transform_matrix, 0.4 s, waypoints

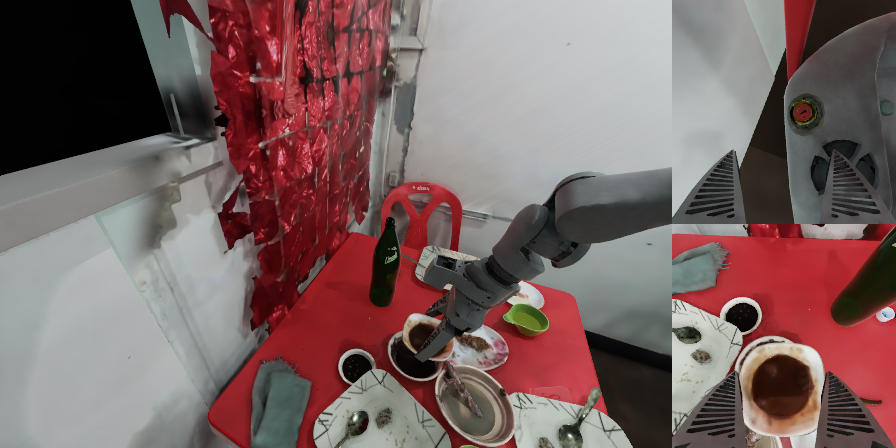R 430 -178 102, 16 31 -94, 90 -43 1, 110. L 89 276 -303, 18 5 -98, -7 -100 -6, 119. Base. Camera 46 27 648, 84 0 -54, 0 -100 0
right matrix: 0.397 0.905 0.155 0.430 0.849 -0.426 0.313 -0.178 0.349 0.007 -0.937 0.102; gripper: 0.110
left matrix: 0.981 -0.070 0.182 0.089 -0.081 -0.995 0.050 0.276 0.178 -0.064 -0.982 -0.303; gripper: 0.119
base: 0.000 0.000 0.000

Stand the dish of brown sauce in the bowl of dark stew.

right matrix: 0.347 0.929 0.127 0.413 0.874 -0.369 0.316 -0.180 0.341 0.001 -0.940 0.105; gripper: 0.105
left matrix: 0.981 -0.069 0.181 0.089 -0.080 -0.996 0.050 0.276 0.177 -0.063 -0.982 -0.303
